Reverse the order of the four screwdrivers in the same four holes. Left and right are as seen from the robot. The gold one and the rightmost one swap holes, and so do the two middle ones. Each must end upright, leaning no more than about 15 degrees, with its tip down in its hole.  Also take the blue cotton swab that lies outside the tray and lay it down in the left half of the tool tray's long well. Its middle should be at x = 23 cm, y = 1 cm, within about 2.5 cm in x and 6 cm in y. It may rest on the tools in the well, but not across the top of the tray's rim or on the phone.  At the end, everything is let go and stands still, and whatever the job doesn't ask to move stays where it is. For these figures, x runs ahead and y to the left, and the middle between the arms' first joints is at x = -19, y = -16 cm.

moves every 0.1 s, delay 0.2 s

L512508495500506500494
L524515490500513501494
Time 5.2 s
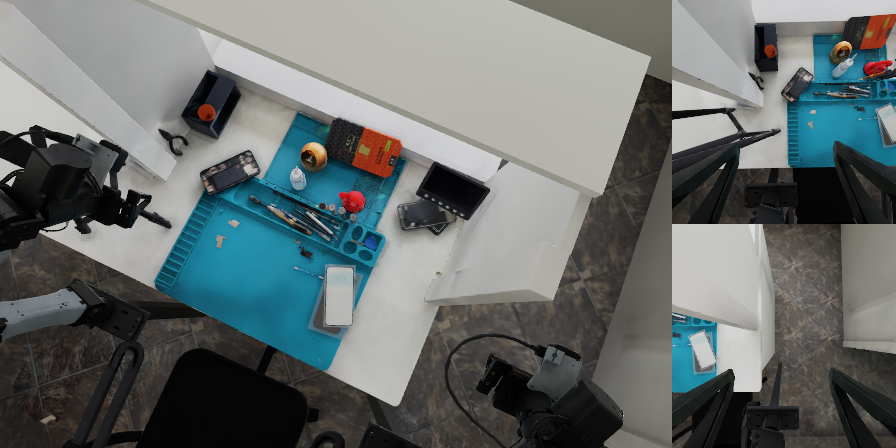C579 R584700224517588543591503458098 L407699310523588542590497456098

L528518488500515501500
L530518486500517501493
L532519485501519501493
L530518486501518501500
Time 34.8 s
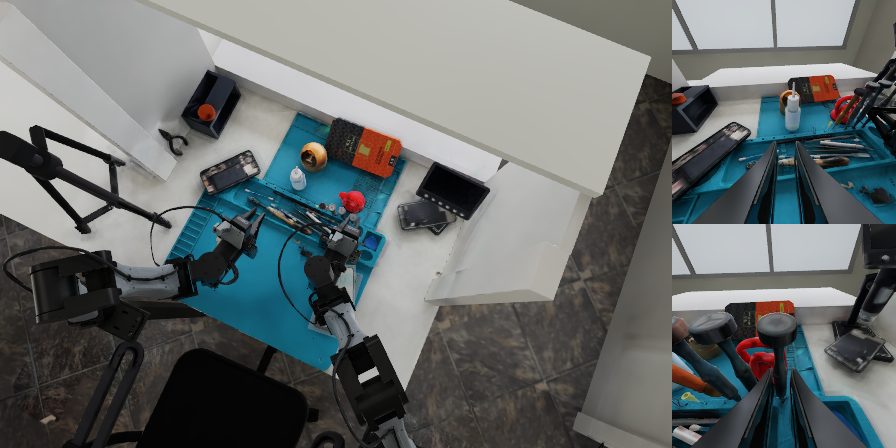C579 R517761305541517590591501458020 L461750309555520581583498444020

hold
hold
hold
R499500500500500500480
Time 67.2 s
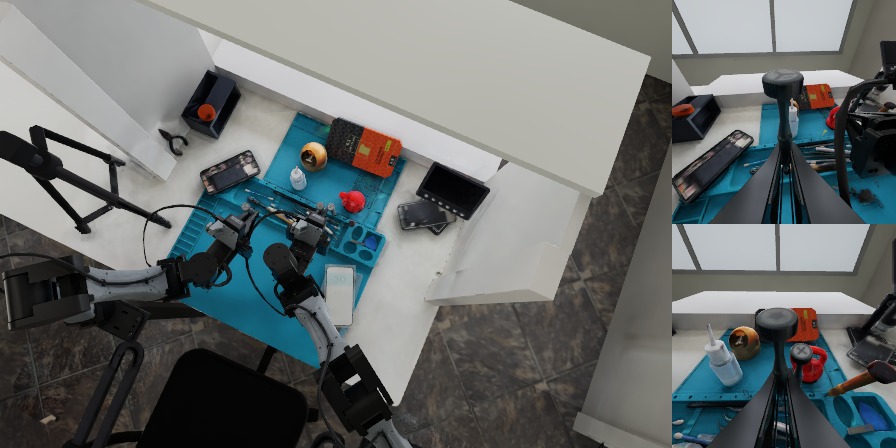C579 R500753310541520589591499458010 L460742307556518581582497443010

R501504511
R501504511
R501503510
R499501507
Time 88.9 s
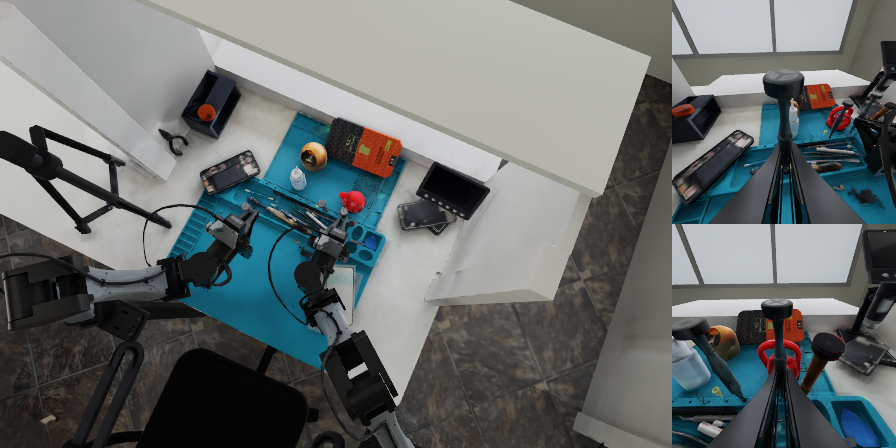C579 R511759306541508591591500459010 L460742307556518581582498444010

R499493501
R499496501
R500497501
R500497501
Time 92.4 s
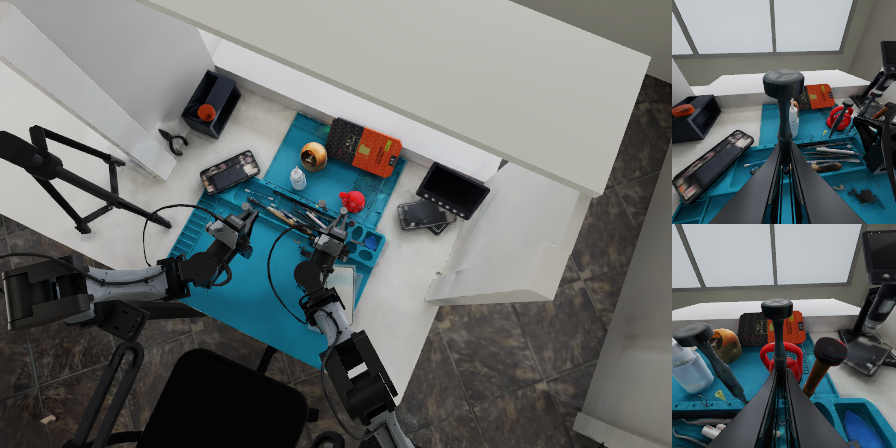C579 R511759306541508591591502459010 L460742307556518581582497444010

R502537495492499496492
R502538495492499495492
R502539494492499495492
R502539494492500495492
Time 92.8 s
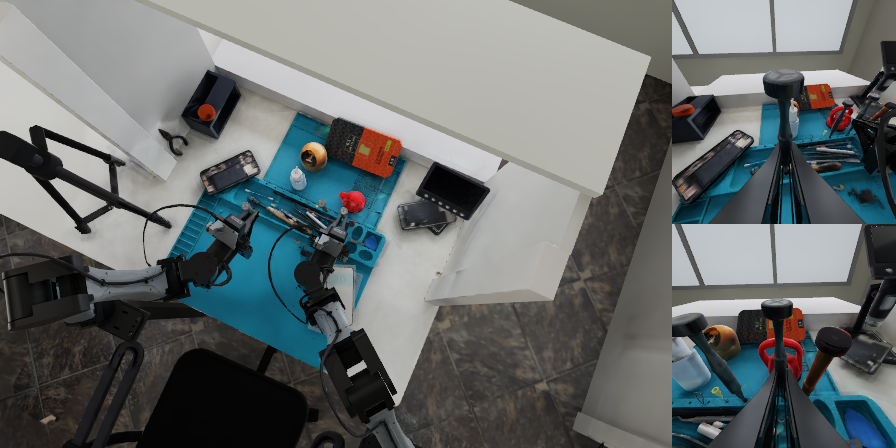C579 R511761306541508591591501459010 L460742307556518581582497444010

R502540493491500495492
R503541493491500495492
R503540493491500495492
R503542492490500494492
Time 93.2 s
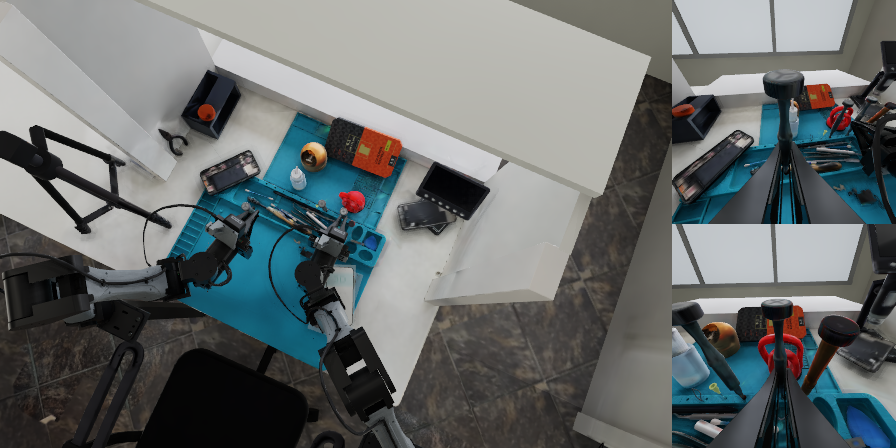C579 R511762306540508591591501459010 L460742307556518581582497444010

R503545491490500494492
R503546491490500494492
R504549491489500494492
R504552490488500493492
R504552490488500493492
R500500500500500500492
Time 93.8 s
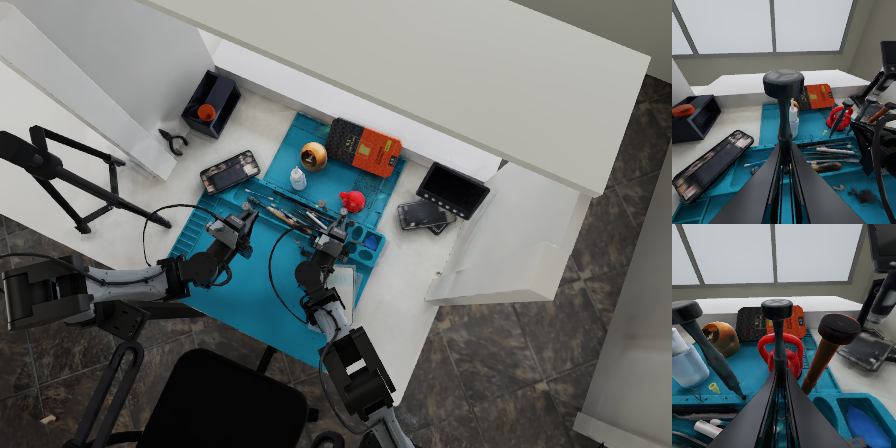C579 R511762307541508591591501459010 L460742307556518581582497444010

hold
R500502500
R500503500
R500501500500500500514
R500499500500500500510
R495490489501499500507
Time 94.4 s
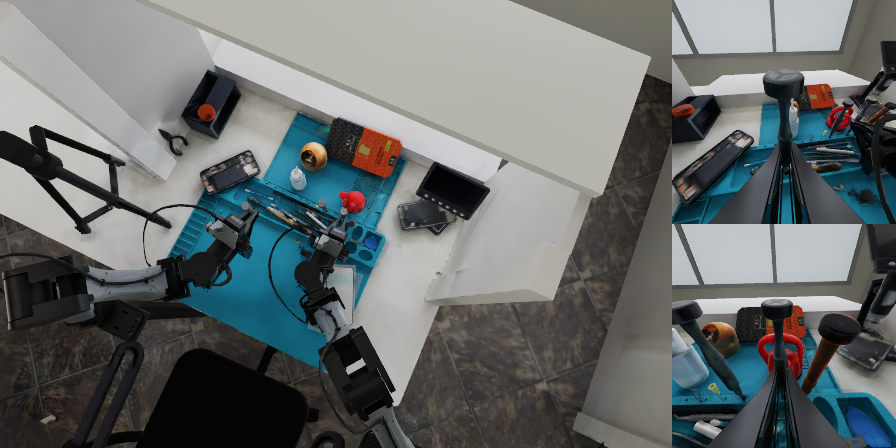C579 R511762307541508591591501459011 L460742307556518581582497444010

R489483478501499501500
R491485476
R498492468498499500500
R509503460495499498500
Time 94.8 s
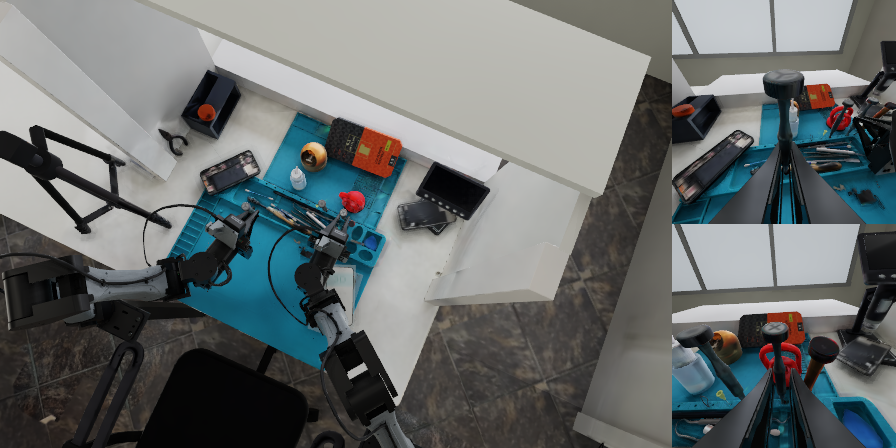C579 R510754304540505592591506460019 L460742307556518581582497443010

R513509464494499498500
R518506468495498498500
R524504468496497499500
R529504466495496498500
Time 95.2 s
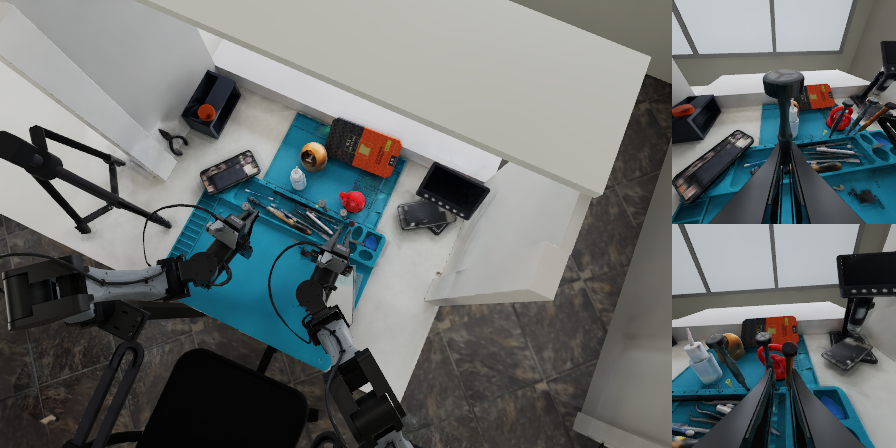C579 R513751295539506592592505461019 L460742307556518581582497444010

R522506476495496498500
R525506477494496498500 L512502499
R526507473494495498500 L524503497500498499492
R531505468494495499500 L534505496
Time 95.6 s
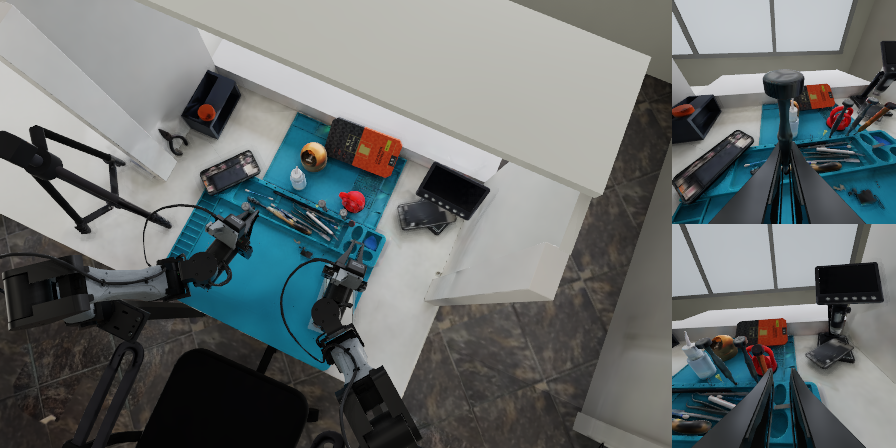C579 R521748285535507593593505465019 L462742308556517581583497444010

R523506476495495499500 L526509495500497501492
R521508476494495499500 L525509495500496501492
R523511472493494498500 L527508496500495501492
R528510466492494498500 L533509494500495500492
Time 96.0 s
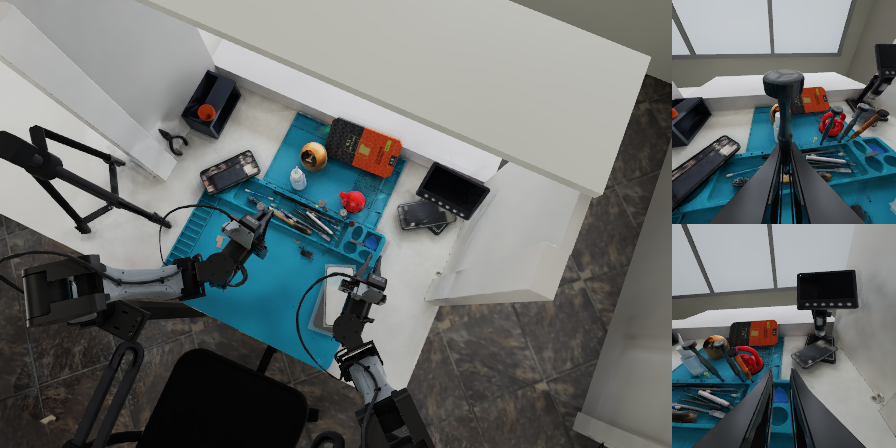C579 R529744279533508594594506467019 L470742307555517582583497444010

R521511474493494498500 L524509494500496500492
R509520484492495497500 L527510494500495500492
R500533491489496496500 L532510494499494501492
R499537492488497495500 L534510493500495500492
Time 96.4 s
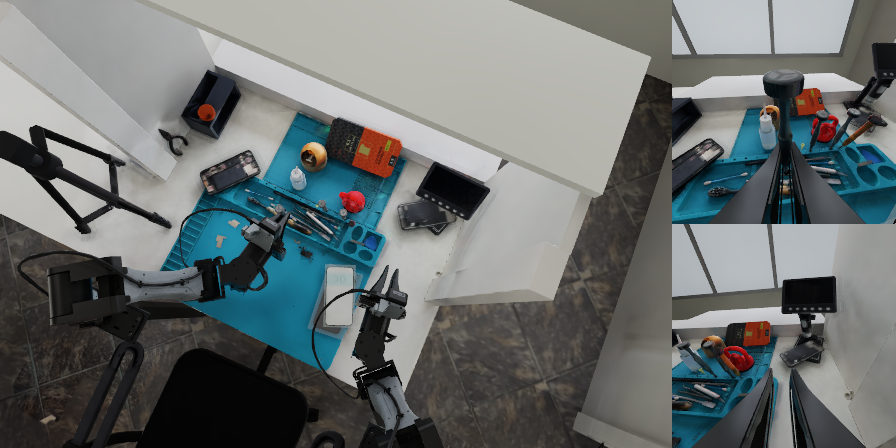C579 R537741272530509595595508470019 L480743306553517583585497447010

R501535492489498495500 L536510492500495499492
R502534492489499495500 L537511493500494500492
R502532492490499495500 L534512493500494500492
R503530492490499495500 L529514499500495499492
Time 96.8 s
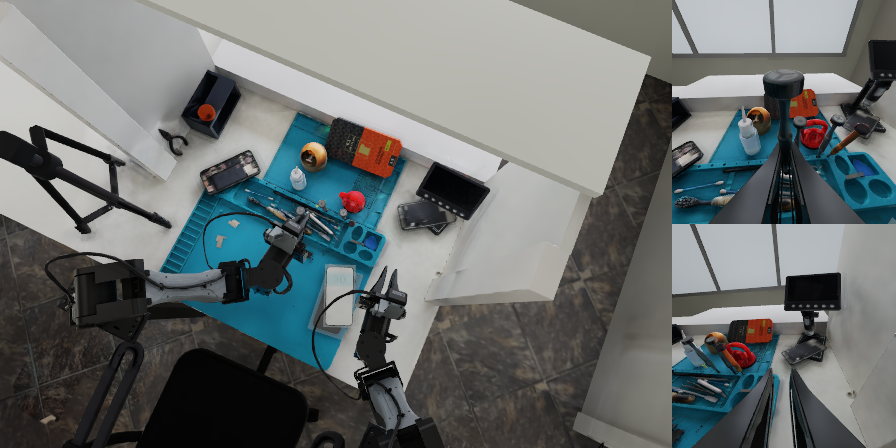C579 R536743272528510595596507471019 L493745305550517585586497450010

R503530492490499495500 L524517505500495500492
R503529492490499495500 L517518506500496501492
R502524493492500496500 L511519509500497501492
R501514496495500497500 L507518511
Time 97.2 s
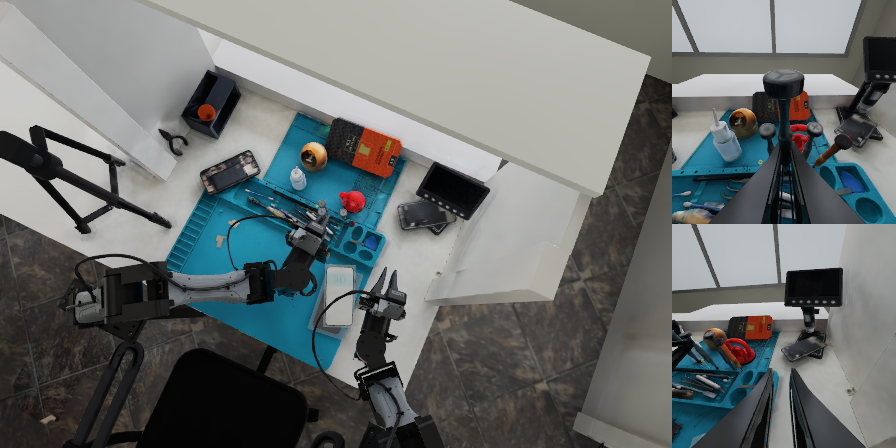C579 R536747271527514595596504472019 L502747305548517586588495452010

R501507498 L506518513
R500503499 L504517513
R500502499 L504515511
L505514509
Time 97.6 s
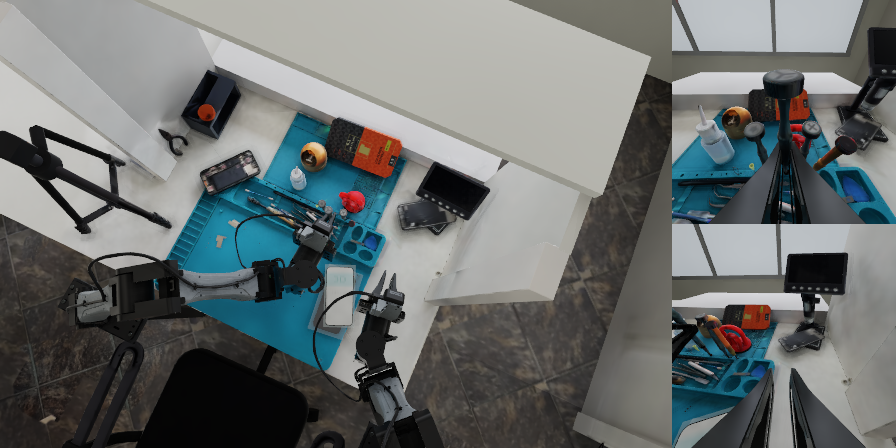C579 R536750270527517595596501472019 L504750308547517587588495454010

L506514508
L506515509
L505515510
L504514508
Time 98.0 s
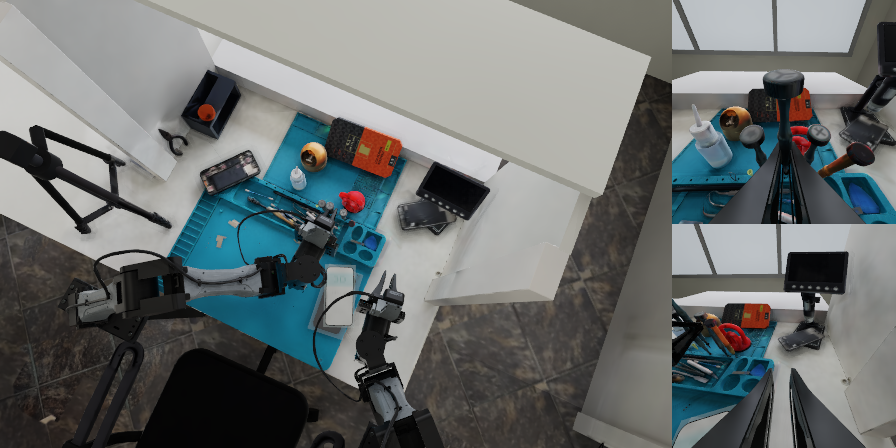C579 R536750270527518595596500472019 L505751310547517587588495454010

L503512505
L503511503
L503510502
L503511502
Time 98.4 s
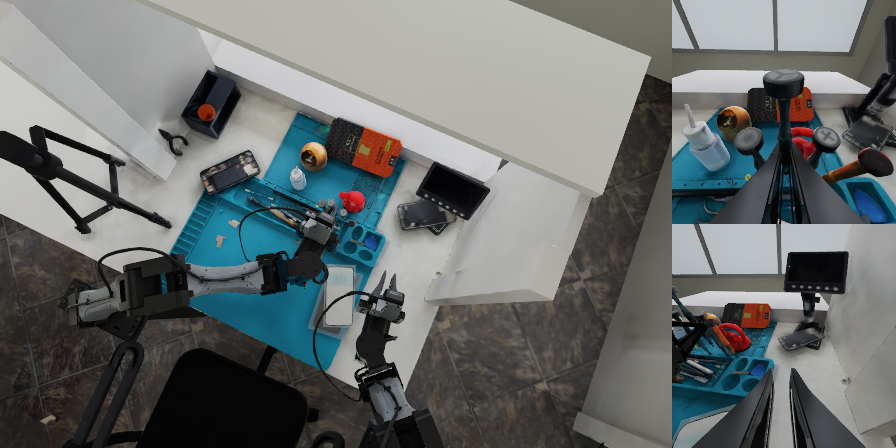C579 R536750270527518595596500472019 L506751311547517587588494454010

L501510502
L500506502
hold
L501498501
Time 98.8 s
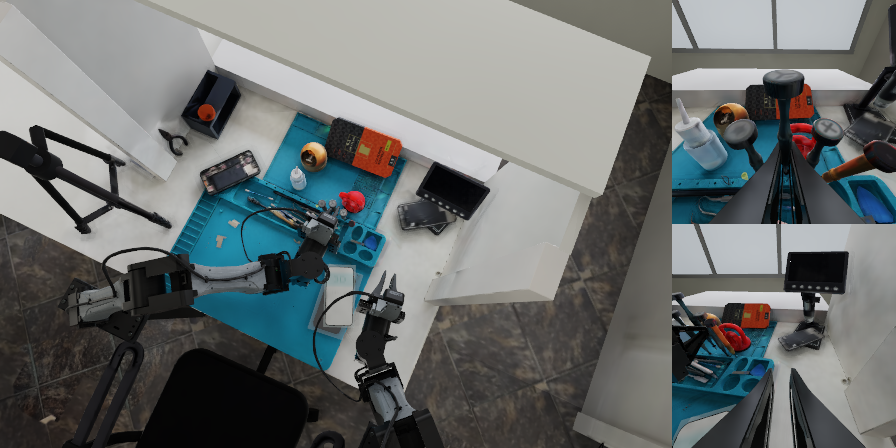C579 R536750270527518595596500472019 L506755311546518587589496454010

hold
hold
hold
hold
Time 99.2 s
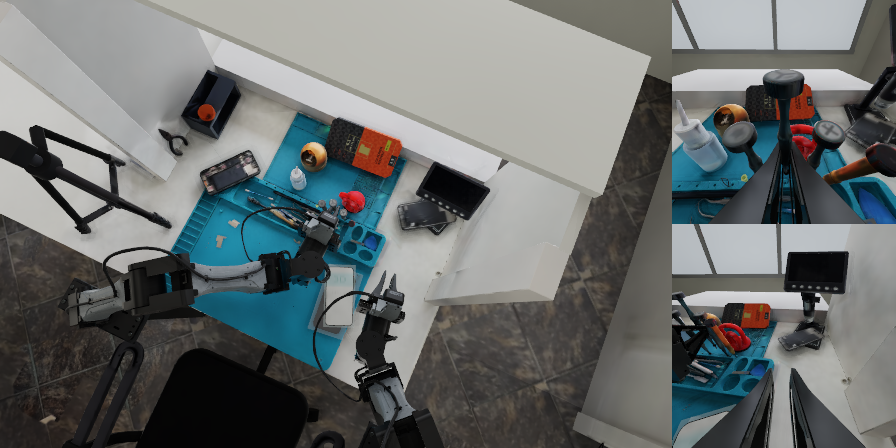C579 R536750270528518594596500472019 L507754312546517587588496454010

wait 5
L499503499500500501492
L499506498499501502492
L499507498
L498508498
L498510499499501503492
L498512499499501503492
L497514499499500504492
L497515499499500504492
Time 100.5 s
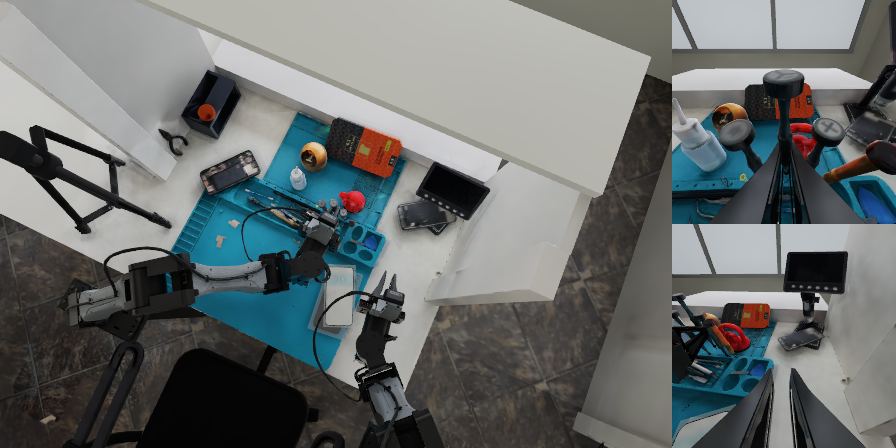C579 R536750270528518594596500472019 L507755312547518587588496453010

L497514499499500504492
L497512499499500503492
L497512499
L497513499499500503492
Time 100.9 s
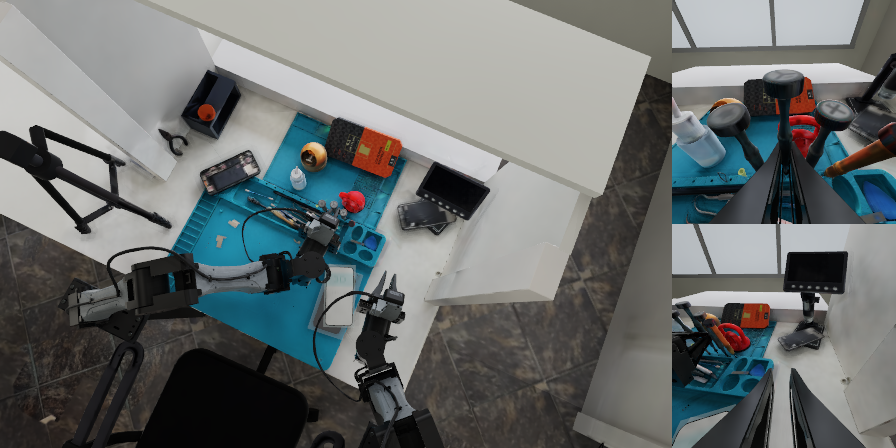C579 R536750270528518594596500472019 L507758311546519586588498453010

L497514499499500503492
L497513498499500503492
L496516498499500504492
L496519498499500504492
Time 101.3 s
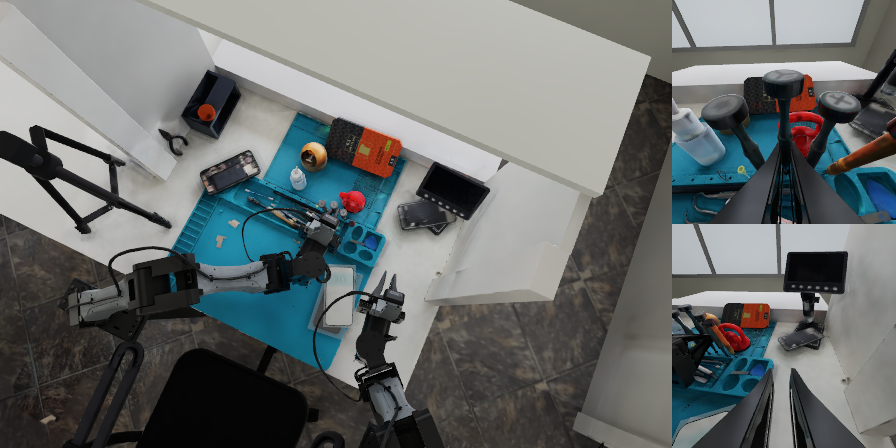C579 R536750270528518594596500472019 L506759312546519586588499453010

L496520498499500505492
L495522498499500505492
L495520498499500505492
L494518498499500505492
L494520498499500506492
L493523497499499506492
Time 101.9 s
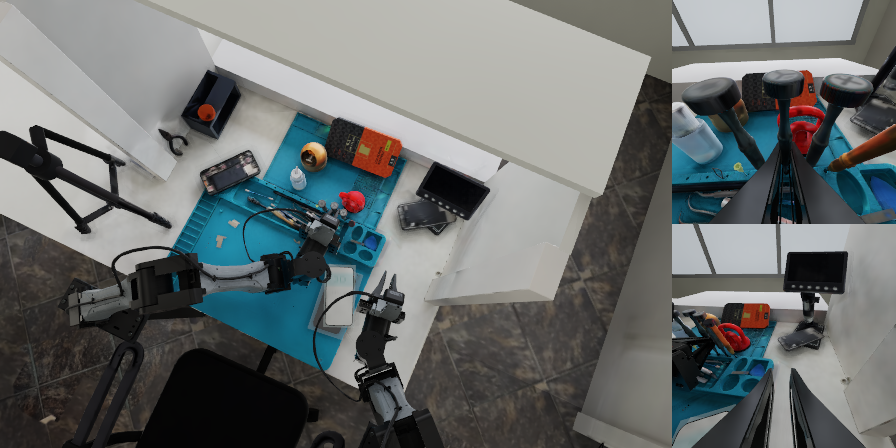C579 R536750270528518594596500472019 L507761312547520586588499453010

L493524497499499506492
L493526497499499507492
L492530497499500507492
L492530497499500507492
L500500500500500500492
hold
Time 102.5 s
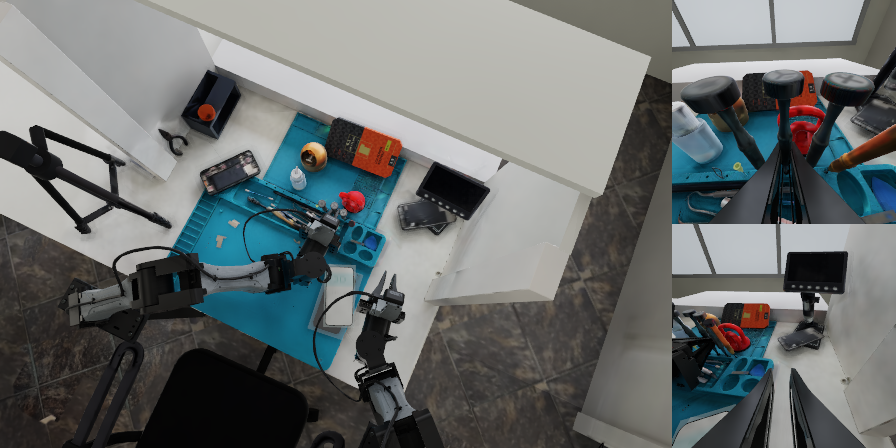C579 R536750270528518594596500472019 L507761312546519587588499453010

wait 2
L500501499500500500514
L500501500500500500510
L496492489500501499507
L492483478
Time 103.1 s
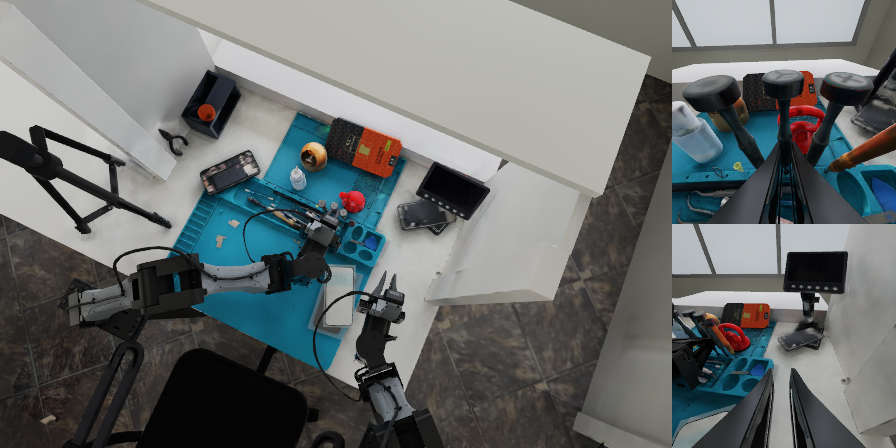C579 R536751270528518594596500472019 L507761312546519587588499453020

L487482471
L485474466500500496500
L480464464500499494500
L473460467500497493500
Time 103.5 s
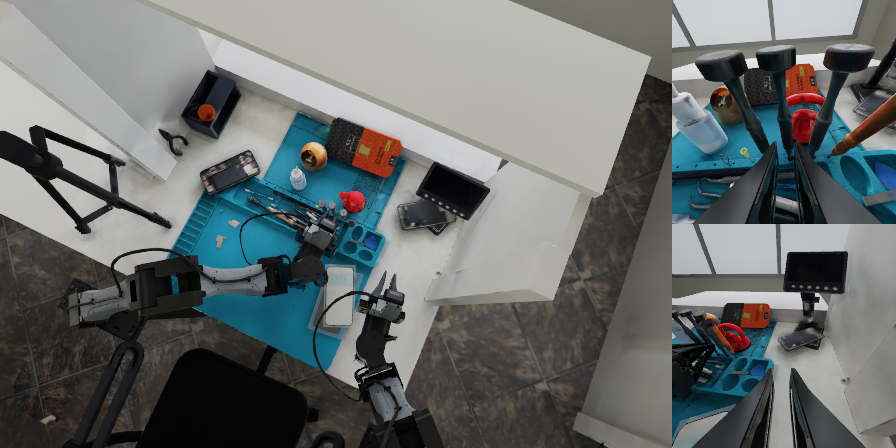C579 R536751270528518594596500472019 L504763307547522586588502452020

L475463476500496493500
L469462477500496492500
L461462474500495493500
L468472478500496494500
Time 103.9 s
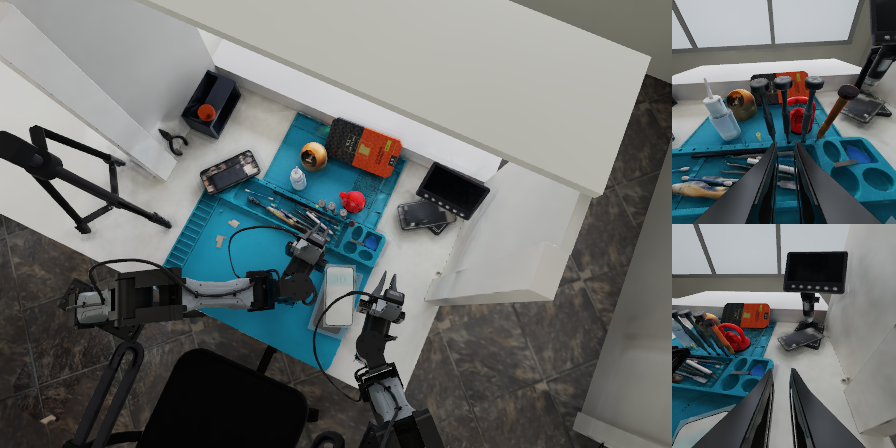C579 R536751270528518594596500472019 L497755299547521586588500452020

L482479485500497494500
L489492493500497497500
L490499495
L491501495500498500500
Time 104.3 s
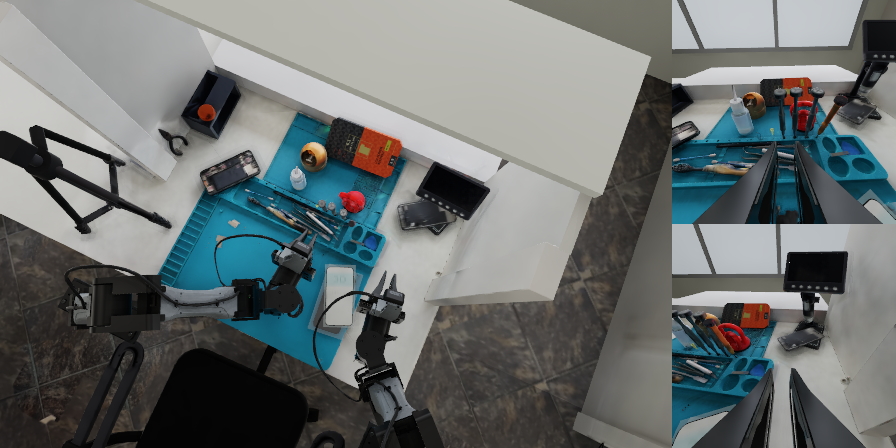C579 R536751270528518594596500472019 L492751295546520587589498454020

L491503494
L491503494
L491502494
L491502494
L491502494
L491502494
L492502494
L494499495
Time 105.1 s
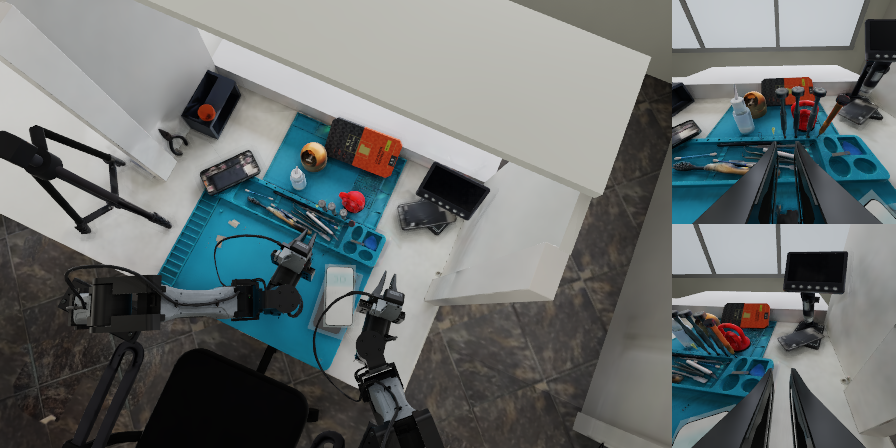C579 R536751270528518594596500472019 L490752295545520587589498454020

L497496496
L498495498
L499494500
L500494500
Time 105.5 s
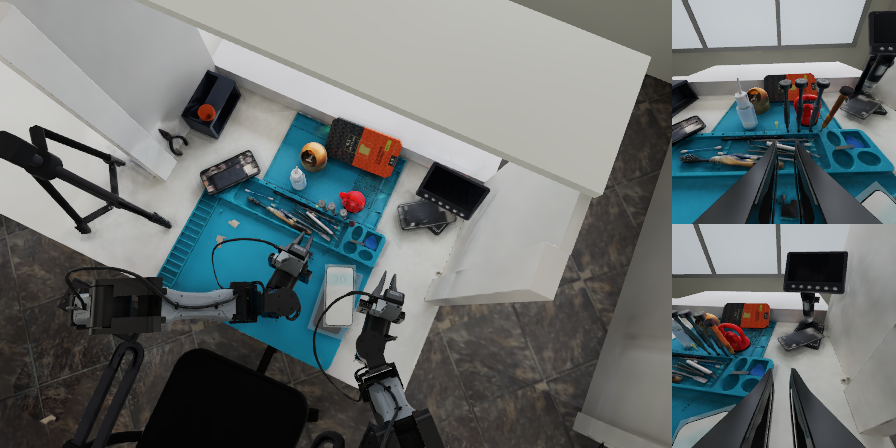C579 R536751270528518594596500472019 L489753294544520587589499455020

L501494500
L501494500
L501496500
L501498500
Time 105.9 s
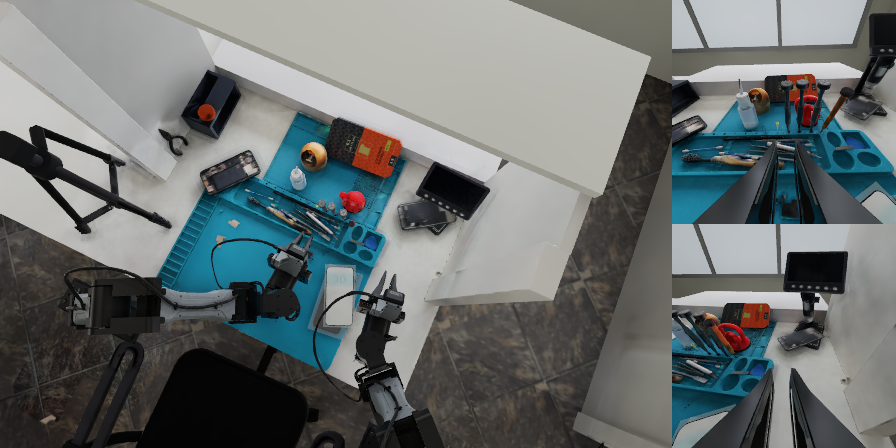C579 R536751270528518594596500472019 L489752294544520588589498455020

hold
hold
hold
hold
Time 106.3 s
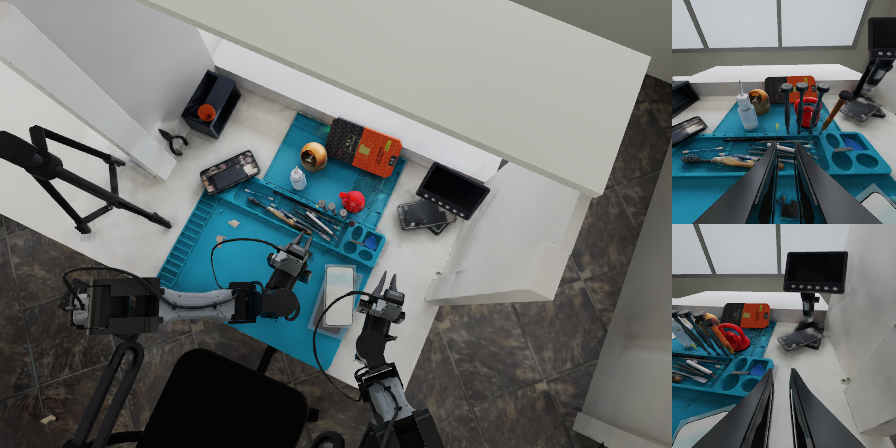C579 R536751270528518594596500472019 L489752294544520588589498455020

hold
hold
hold
hold
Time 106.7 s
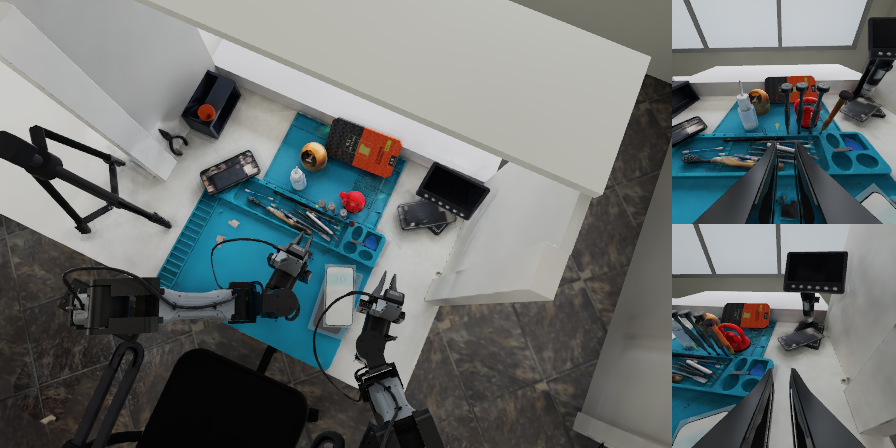C579 R536751270528518594596500472019 L489752294544520588589498455020

hold
hold
hold
hold
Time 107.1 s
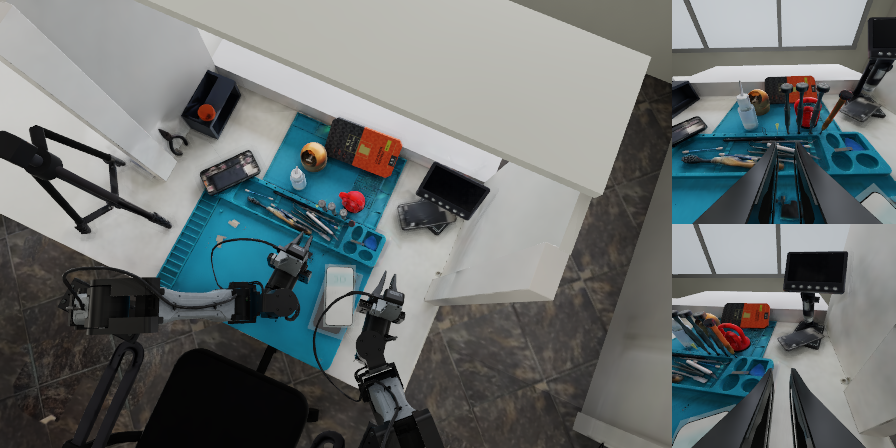C579 R536751270528518594596500472019 L489752294544520588589498455020

done
